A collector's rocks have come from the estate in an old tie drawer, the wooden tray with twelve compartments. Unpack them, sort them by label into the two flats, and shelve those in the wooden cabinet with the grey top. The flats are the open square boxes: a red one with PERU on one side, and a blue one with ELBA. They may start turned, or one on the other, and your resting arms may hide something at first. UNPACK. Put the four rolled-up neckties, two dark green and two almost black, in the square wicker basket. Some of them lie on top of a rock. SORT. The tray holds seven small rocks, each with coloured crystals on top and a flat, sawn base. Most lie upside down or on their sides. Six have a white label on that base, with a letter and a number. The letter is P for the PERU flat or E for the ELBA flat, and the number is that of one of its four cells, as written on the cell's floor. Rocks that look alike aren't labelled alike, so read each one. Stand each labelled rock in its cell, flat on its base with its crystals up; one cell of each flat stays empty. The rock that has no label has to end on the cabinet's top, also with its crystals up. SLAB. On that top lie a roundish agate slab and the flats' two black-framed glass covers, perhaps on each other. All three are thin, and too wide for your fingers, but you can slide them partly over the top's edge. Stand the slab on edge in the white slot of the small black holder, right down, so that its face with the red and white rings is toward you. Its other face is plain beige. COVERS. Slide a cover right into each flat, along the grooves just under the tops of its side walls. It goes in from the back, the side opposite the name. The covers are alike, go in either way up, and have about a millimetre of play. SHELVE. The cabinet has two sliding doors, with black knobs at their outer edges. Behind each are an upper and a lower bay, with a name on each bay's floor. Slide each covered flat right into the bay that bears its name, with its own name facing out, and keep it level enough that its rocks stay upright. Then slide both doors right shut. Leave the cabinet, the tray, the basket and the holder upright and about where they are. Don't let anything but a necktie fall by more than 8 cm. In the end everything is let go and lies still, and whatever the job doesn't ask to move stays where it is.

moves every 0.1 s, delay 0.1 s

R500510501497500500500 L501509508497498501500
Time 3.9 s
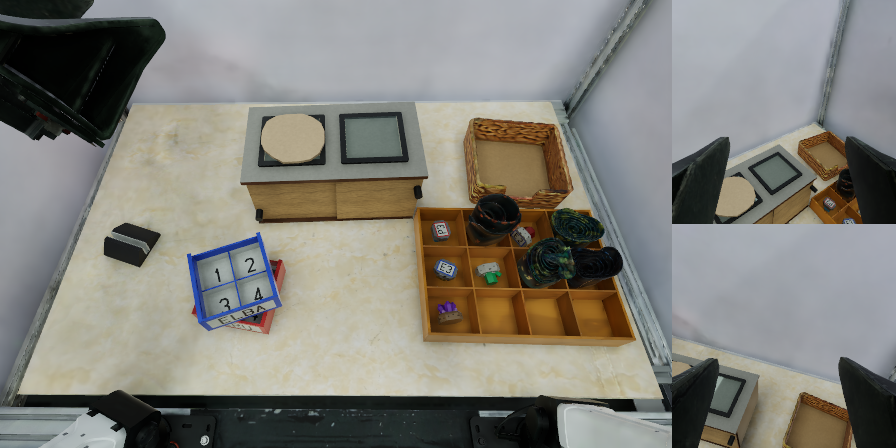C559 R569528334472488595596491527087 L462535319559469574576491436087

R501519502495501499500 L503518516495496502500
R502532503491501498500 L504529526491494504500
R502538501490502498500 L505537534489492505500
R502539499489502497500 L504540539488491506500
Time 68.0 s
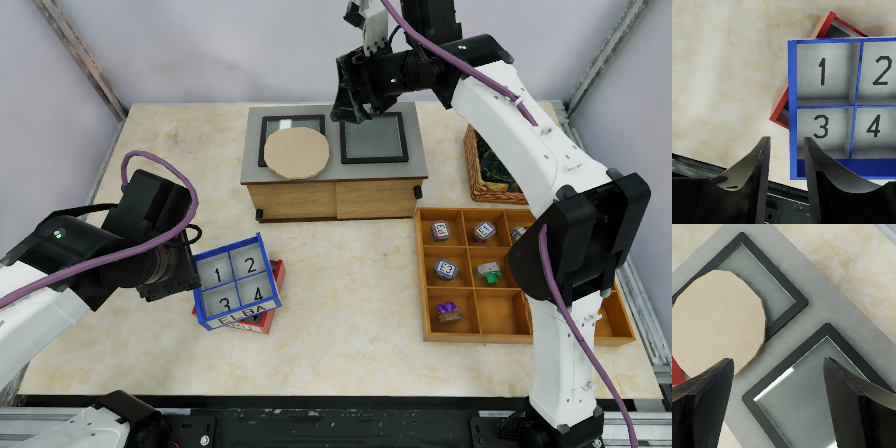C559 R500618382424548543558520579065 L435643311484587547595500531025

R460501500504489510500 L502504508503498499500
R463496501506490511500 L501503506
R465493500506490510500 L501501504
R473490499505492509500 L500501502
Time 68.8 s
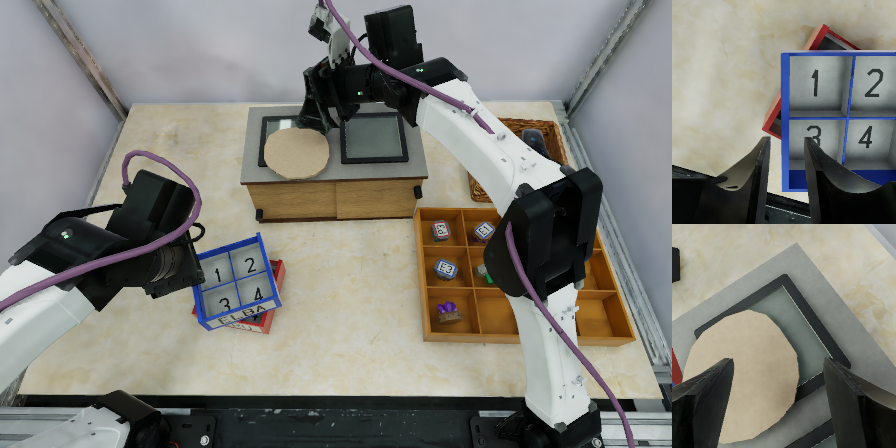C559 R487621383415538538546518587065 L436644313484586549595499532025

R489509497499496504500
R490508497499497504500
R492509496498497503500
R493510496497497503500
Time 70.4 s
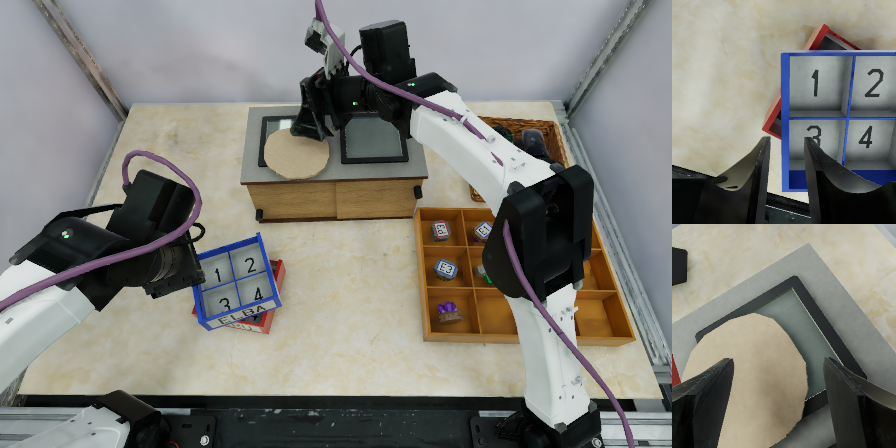C559 R484625382413535535543520588065 L436644313484586549595499532025

R501502501
R501502501
hold
hold
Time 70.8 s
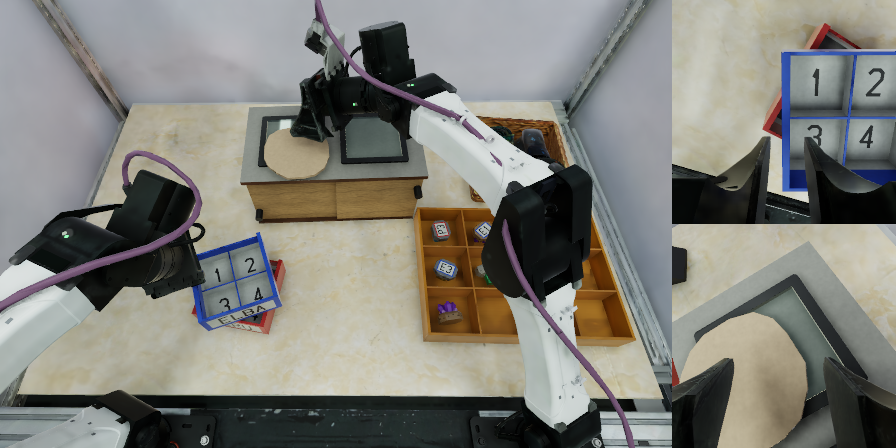C559 R484625382413535535543520588065 L436644313484586549595499532025

hold
L501503503
L501507506501500499500
L501516508
L501523510
L502524510
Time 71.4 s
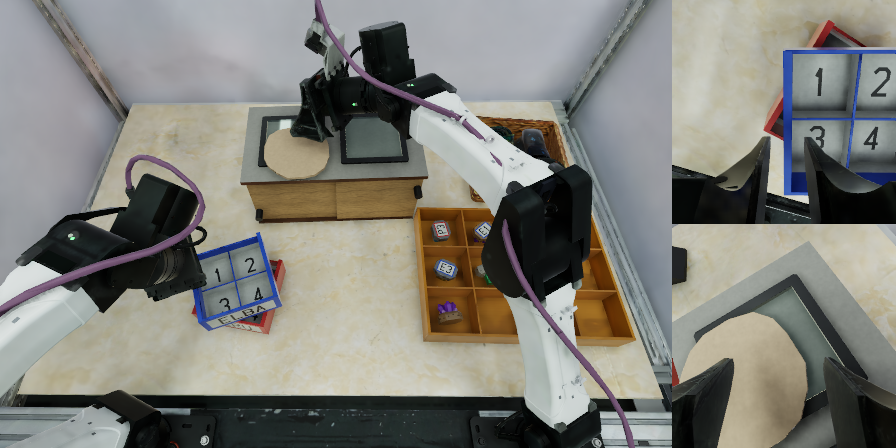C559 R484625382413535535543520588065 L435648312484586547595500532025

L502522510503501498500
L502516510503501498500
L502513508503501498500
L502506509503501499500
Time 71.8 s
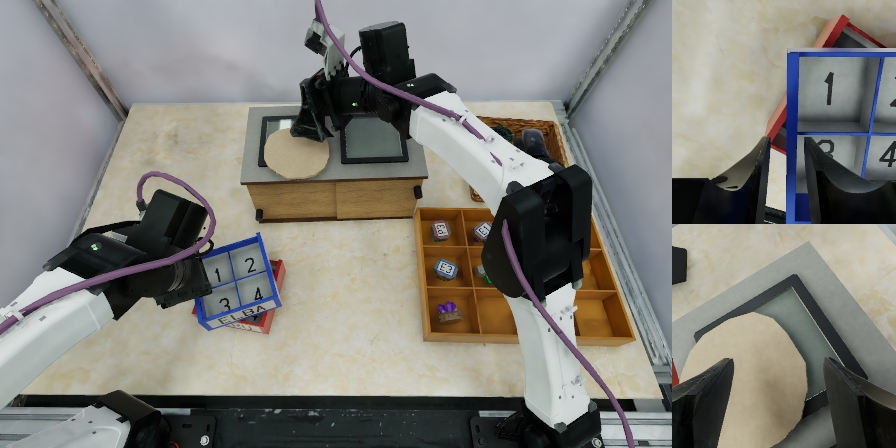C559 R484625382413535535543520588065 L435655312483587547594501533025

L503503508502502499500
L502499508502502499500
L502499507
L502499507502502499474
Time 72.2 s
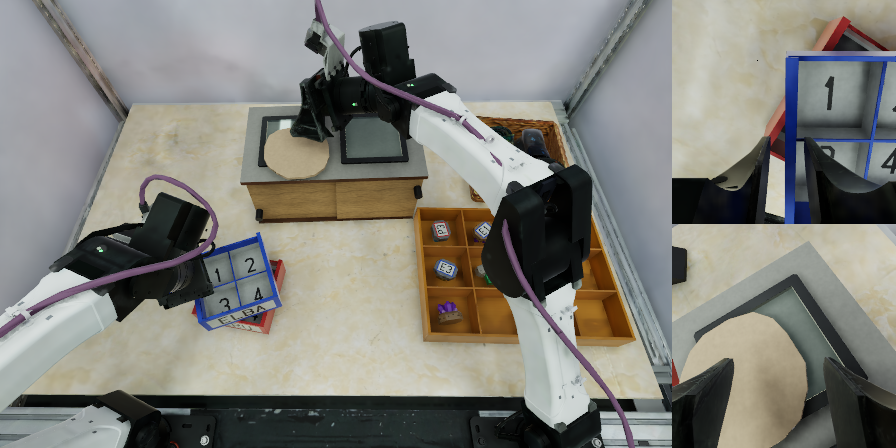C559 R484625382413535535543520588065 L435656312483587547594500533025

L502499506502501499474
L502499506502501499484
L501499504501501499494
L501499504501500499494
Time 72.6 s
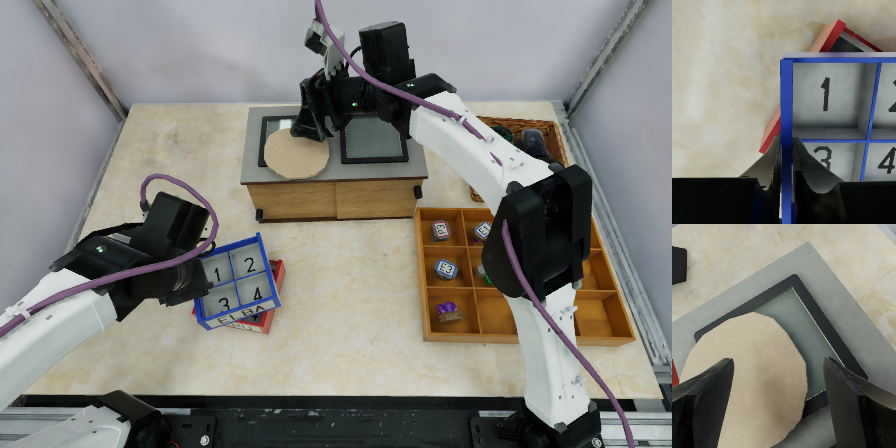C559 R484625382413535535543520588065 L435656313484586548595500531007

L501499503501500499494
L501499502
L500500501
L499496500500499500494
L499492498
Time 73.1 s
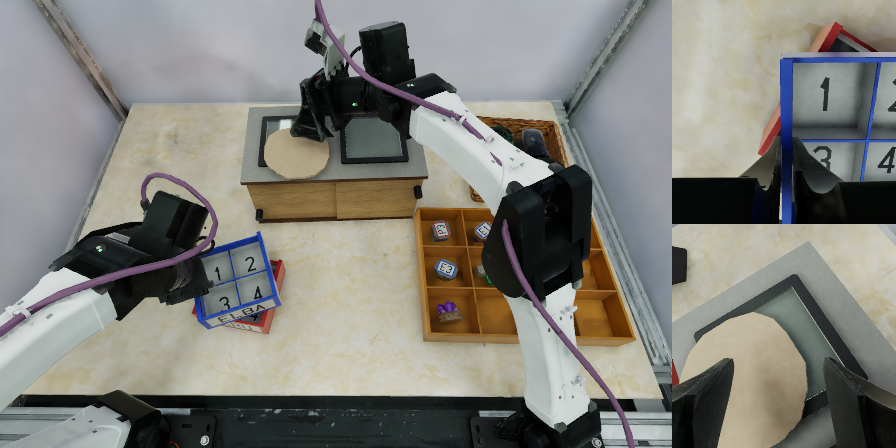C559 R484625382413535535543520588065 L435656314485586549595499531007

L503484498
L507476499
L522473501500501500494
L535473504501502499494
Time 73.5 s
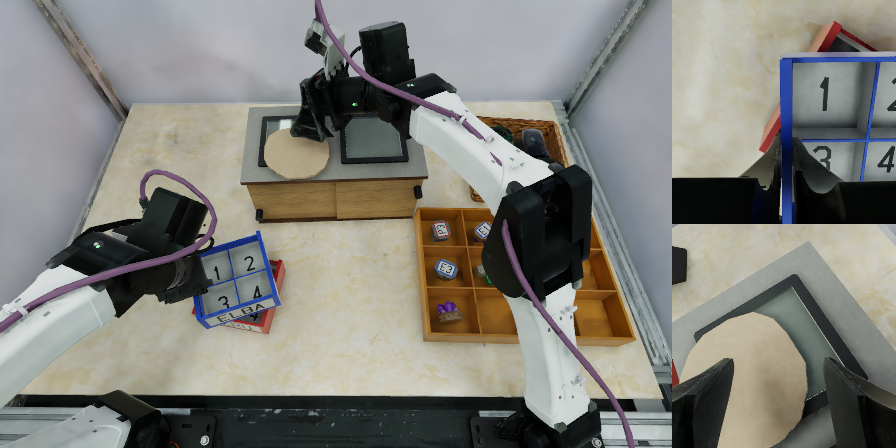C559 R484625382413535535543520588065 L438652314486586548596500529007

L532481502501502499494
L532487500501503500494
L533490500501504500494
L536490502502505500494
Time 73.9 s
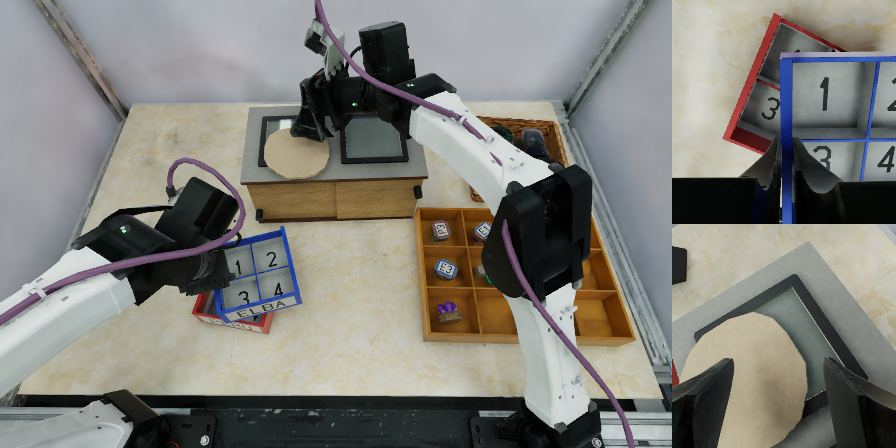C559 R484625382413535535543520588065 L448651315489587548597500523007

L543490504502507499494
L543490505503507499494
L541489506504507499494
L544489507504508498494
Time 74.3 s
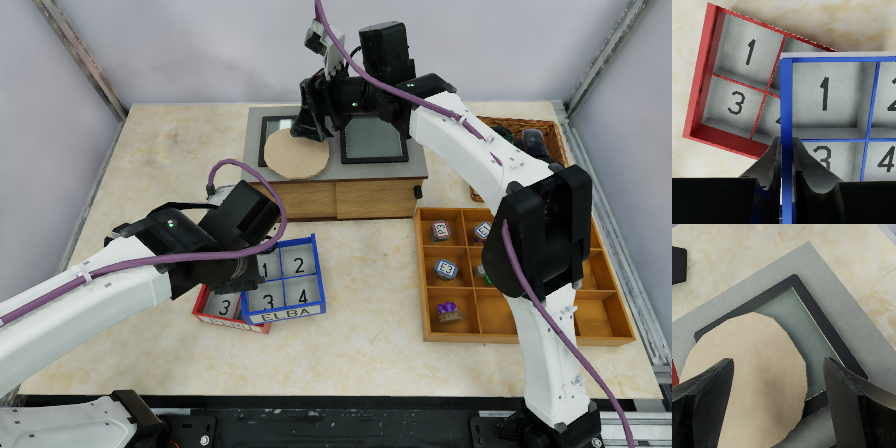C559 R484625382413535535543520588065 L462652315494588548599501510007

L546489508505508497494
L543489509505507497494
L545495509505505497494
L544500509505503496494
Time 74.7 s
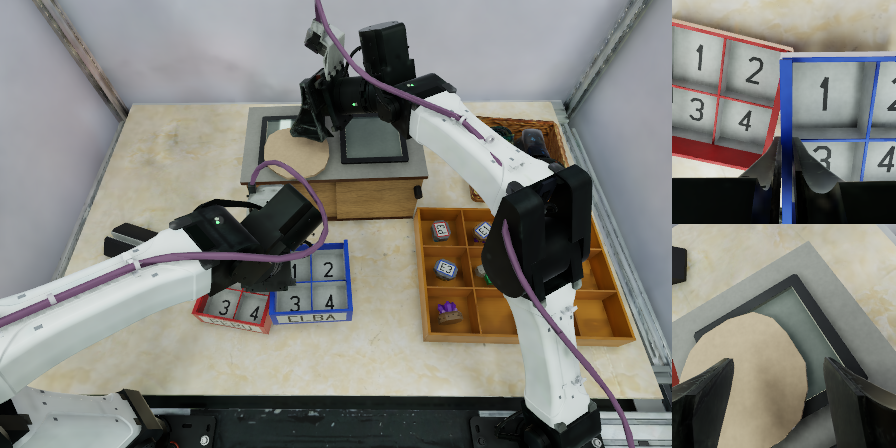C559 R484625382413535535543520588065 L472653316498588548600501502007

L535499508505502496494
L534505508505500496494
L531507508506498495494
L528504508506498495494
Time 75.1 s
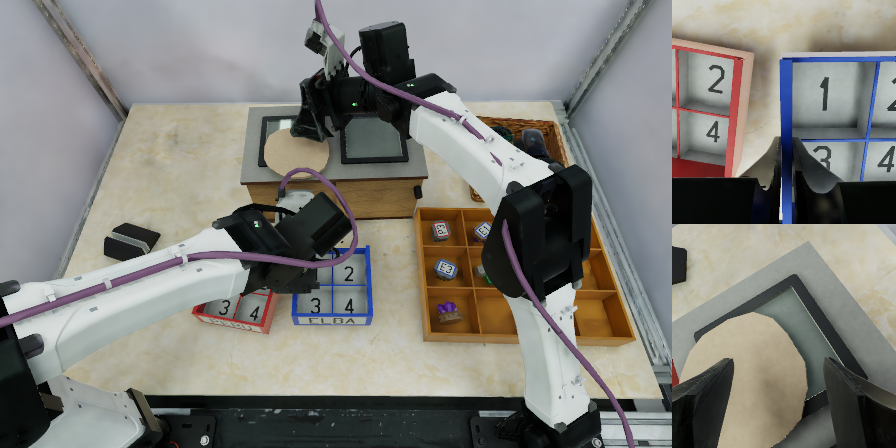C559 R484625382413535535543520588065 L480659317500587549600501498007

L523507506505498496494
L516506506505497496494
L512509505504497497494
L509508502503498498494
